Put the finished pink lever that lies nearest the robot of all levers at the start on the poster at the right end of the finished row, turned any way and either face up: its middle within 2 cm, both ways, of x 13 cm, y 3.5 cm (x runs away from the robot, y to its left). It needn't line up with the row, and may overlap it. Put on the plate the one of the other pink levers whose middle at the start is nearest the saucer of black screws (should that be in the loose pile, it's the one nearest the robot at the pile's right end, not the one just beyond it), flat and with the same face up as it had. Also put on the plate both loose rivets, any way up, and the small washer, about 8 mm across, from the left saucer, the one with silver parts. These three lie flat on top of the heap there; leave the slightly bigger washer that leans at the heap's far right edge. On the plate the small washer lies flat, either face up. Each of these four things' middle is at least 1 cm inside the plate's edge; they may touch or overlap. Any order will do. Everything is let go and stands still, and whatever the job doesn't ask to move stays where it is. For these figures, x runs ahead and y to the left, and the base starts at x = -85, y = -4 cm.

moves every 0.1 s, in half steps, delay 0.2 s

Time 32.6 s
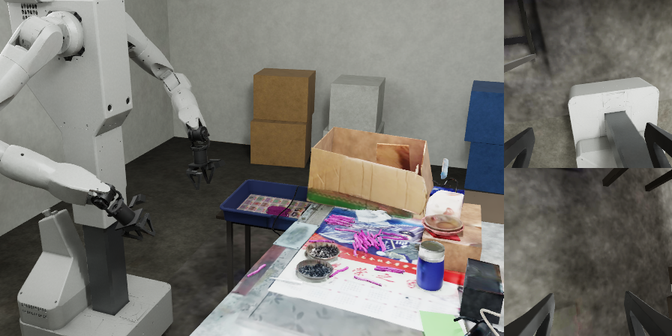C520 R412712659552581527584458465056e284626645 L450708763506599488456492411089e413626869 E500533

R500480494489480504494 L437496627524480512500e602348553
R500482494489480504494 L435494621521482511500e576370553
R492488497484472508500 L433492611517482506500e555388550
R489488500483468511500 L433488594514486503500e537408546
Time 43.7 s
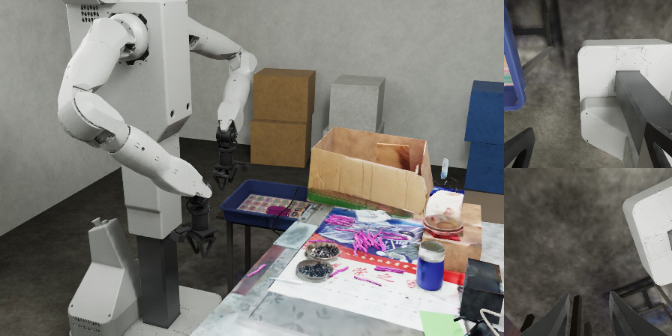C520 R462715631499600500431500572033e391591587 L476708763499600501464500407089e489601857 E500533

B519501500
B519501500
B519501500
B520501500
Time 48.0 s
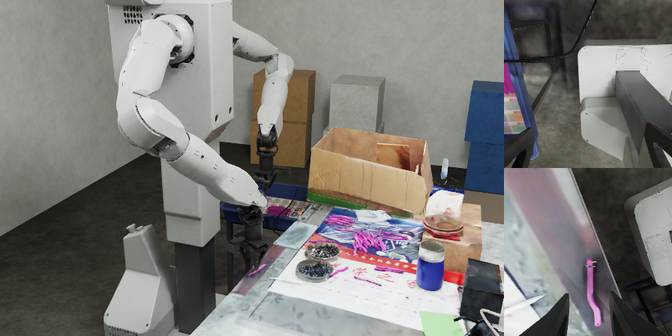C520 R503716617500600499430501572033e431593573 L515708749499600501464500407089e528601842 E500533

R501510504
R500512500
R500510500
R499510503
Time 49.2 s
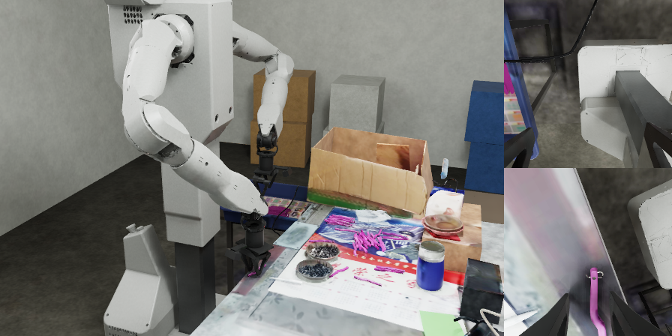C520 R504722617500600499431501572033e434596575 L515708749499600501464500407089e528601842 E500533

R498506501
R499506503
R498504501
R499504503
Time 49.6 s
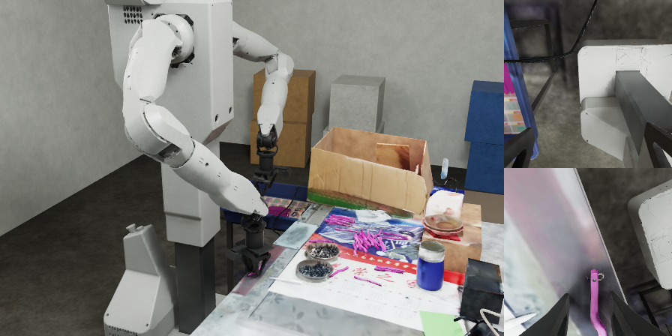C520 R504723617500600499431501572033e434597575 L515708749499600501464500407089e528601842 E500533

R496504501
R500500500
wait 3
R500500500500500500467
R500500500500500500467
R496498506503500501483
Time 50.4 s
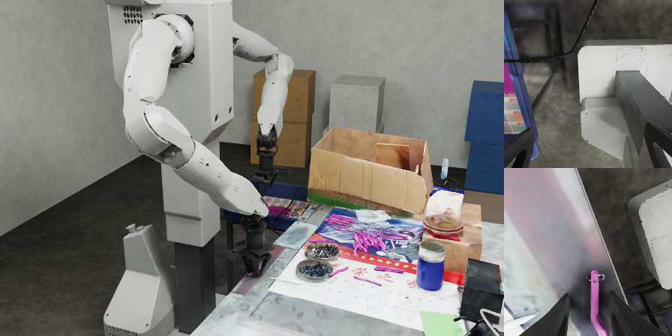C520 R505723616501600497431503572018e435597575 L515708749499600501464500407089e528601842 E500533

R494498507
R493500505
R495500504
R493498505
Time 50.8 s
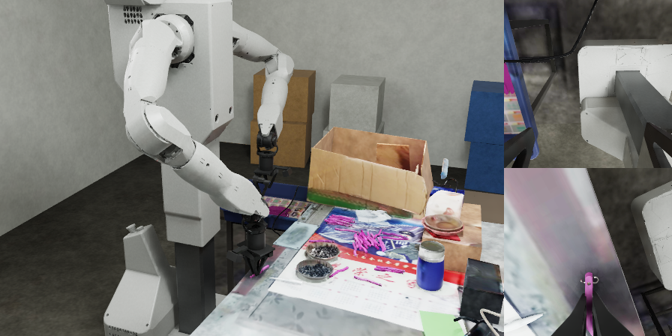C520 R505723616501600498431502572005e435597575 L515708749499600501464500407089e528601842 E500533

R493498505
R493500505
R493500505
R495498504
R495498504
R493500505
R493500505
R493500505
R493500505
R495498504
R494498502
R494498502
R495498504
R495498504
R494498502
R496498501
R496498501
R496482501
R496466501
R516440509497504499496
R534422506495510498496
R558440523495512493496
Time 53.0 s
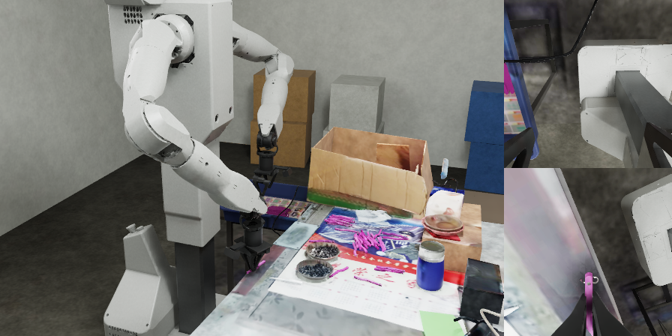C520 R501720621497600501431497572005e434596575 L515708749499600501464500407089e528601842 E500533

R562470539496512495496
R555492548496512500496
R529500538
R546488532497508497496
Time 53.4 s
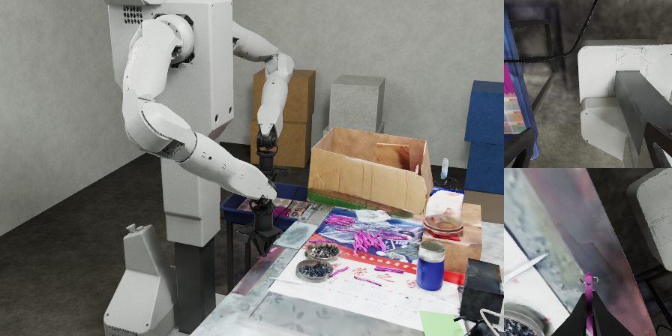C520 R511713627499600500439499579005e438596575 L515708749499600501464500407089e528601842 E500533

R574478532495516493496
R577480539495518493496
R574482553496518495496
R563486557497518499496
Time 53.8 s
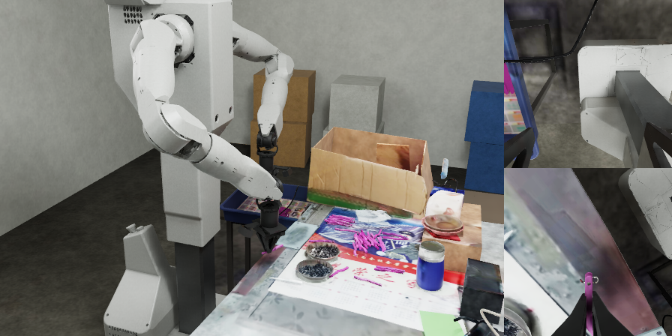C520 R519712635499600499448500585005e448598578 L515708749499600501464500407089e528601842 E500533

R561488554497518499496
R563488549497522497496
R564488550499524496496
R551498555499522498496
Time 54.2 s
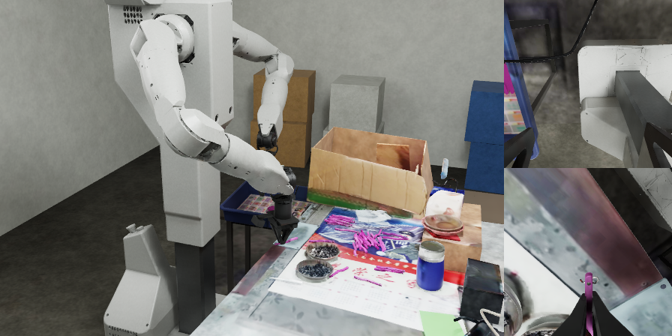C520 R531710646499600499463501593005e458604584 L515708749499600501464500407089e528601842 E500533

R530500534497512499496
R534498532497514499496
R549494539497522499496
R562494545497526497496
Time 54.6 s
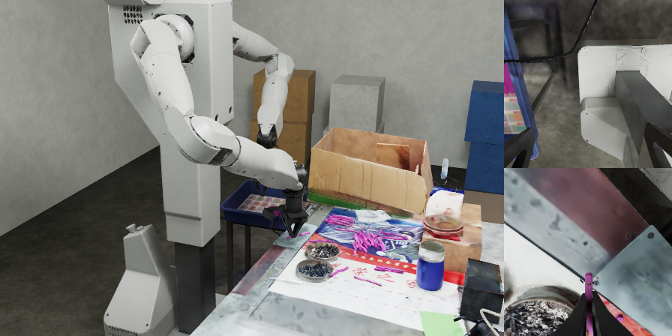C520 R536710657498600500475499597005e465610591 L515708749499600501464500407089e528601842 E500533

R542492537499514496496
R537492541499512498496
R545494540497520499496
R557496543497526497496
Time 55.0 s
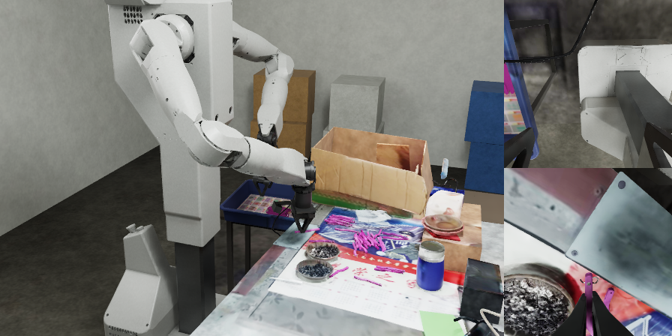C520 R545710665499600500489499599005e472614598 L515708749499600501464500407089e528601842 E500533

R563492558499524498496
R558492563499520498496
R559494559497520499496
R536492533497512499496
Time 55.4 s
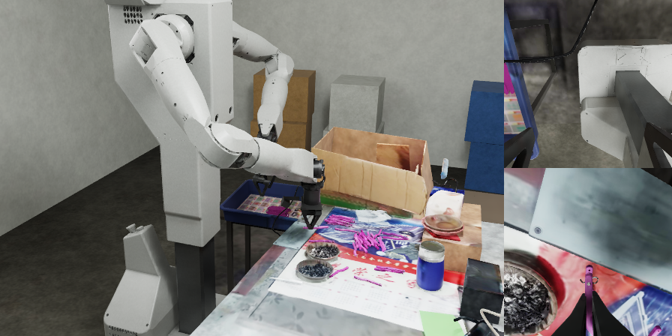C520 R555711674499600499508501600005e478618607 L515708749499600501464500407089e528601842 E500533

R538492533499512498496
R547492538497516499496
R556496541496520500496
R560490561499516498496
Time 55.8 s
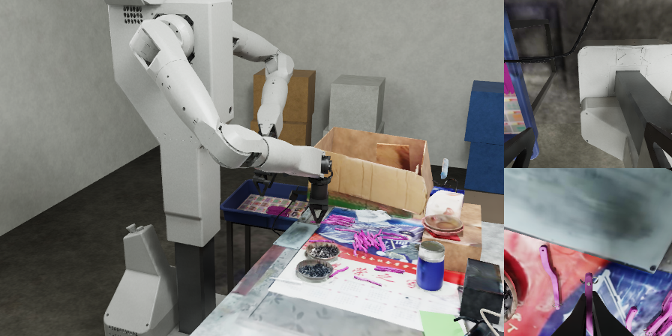C520 R562711681499600499520502598005e485621617 L515708749499600501464500407089e528601843 E500533

R555488565501514497496
R547490551499512498496
R532494528497508499496
R524504519496506501496
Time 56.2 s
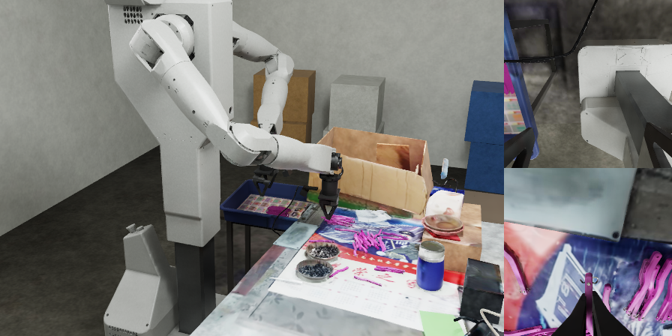C520 R572710694500600500530500595005e491623628 L515708749499600501464500407089e528601843 E500533

R521512509496506501496
R520512507497506499496
R518506508
R516502509497502499496
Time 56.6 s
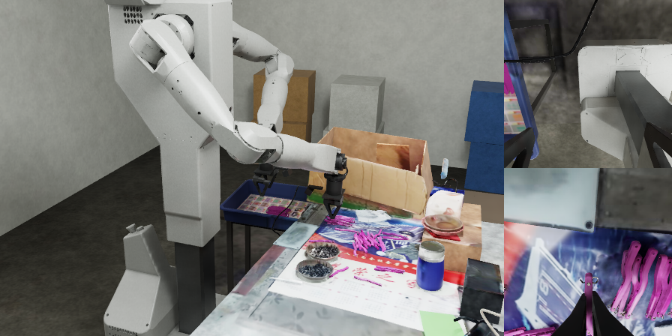C520 R576714696499600499535501594005e494624634 L515708749499600501464500407089e528601843 E500533

R512502504
R507506497
R506508493
R505510492
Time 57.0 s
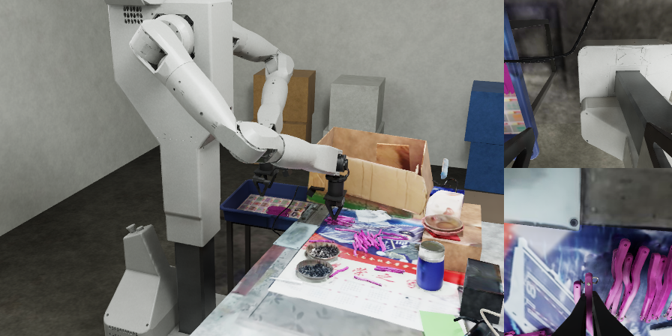C520 R577715699500600499535501594005e495625637 L515708749499600501464500407089e528601843 E500533

R504504494
R503498497
R505494496
R506492493
